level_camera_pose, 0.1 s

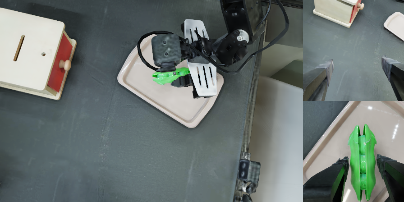R 48 637 185, -49 87 -7, -13 1 99, 32. L -207 517 -100, -4 45 89, 97 -21 15, 61. Camera 700, 0 98 19, 100 0 0
R512659296451587493487501599032 L448629225496545589597479515061

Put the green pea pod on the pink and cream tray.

R511660297450587494487499599025
